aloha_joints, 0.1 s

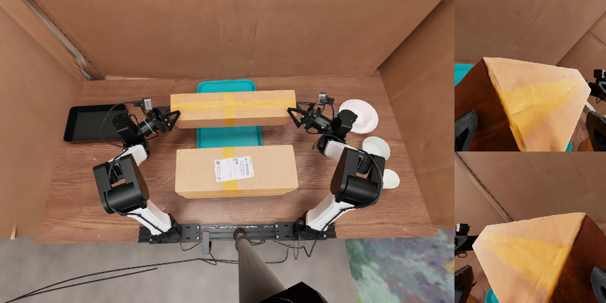R joints -18 111 53 54 -70 32, 457 -231 201, 62 79 -2, 64 -51 -57, 94. L joints 19 110 54 47 71 -28, 454 245 196, 63 -78 -4, -61 -52 60, 94. Camera 30 35 900, 33 0 -94, -2 -100 -1
[0.338, 1.914, 0.935, 0.817, 1.235, -0.481, 1.00, -0.320, 1.934, 0.931, 0.938, -1.215, 0.553, 1.00]

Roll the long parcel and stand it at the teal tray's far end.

[0.298, 1.873, 0.942, 0.857, 1.343, -0.490, 1.00, -0.271, 1.891, 0.941, 1.014, -1.365, 0.592, 1.00]
